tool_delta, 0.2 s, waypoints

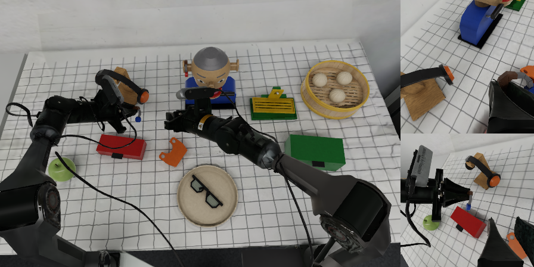R -88 629 361, -66 54 53, 75 49 44, 28. L -228 687 416, 58 68 44, 51 11 -85, 12. Camera 857, -3 90 44, 100 3 0

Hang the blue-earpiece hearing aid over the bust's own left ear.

R500500500500500500501 L538520508498513503496
